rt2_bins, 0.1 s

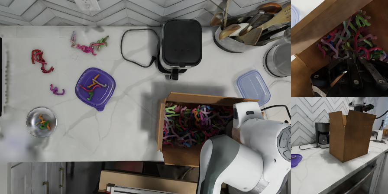R 502 -153 227, 0 0 -100, -86 51 0, 7. Camera 542 154 967, 3 -2 -100, 15 -99 3

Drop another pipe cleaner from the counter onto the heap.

0 128 128 128 128 128 128 255
